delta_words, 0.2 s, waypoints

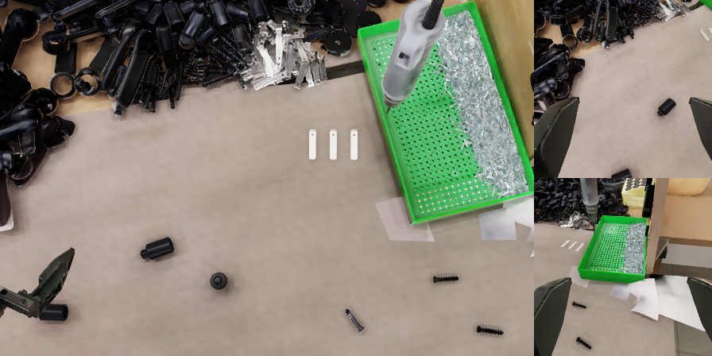R 278 663 17, -37 28 89, 93 4 37, 82. L -269 680 98, 35 59 73, 92 -6 -40, 82. Camera 852, -6 97 22, 100 6 0

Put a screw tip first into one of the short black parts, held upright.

R left 7 down 4 tipnear 2 ccw 3 tipright 1 close 40 L left 1 down 2 near 1 tipnear 1 cw 2 tipleft 1 close 40
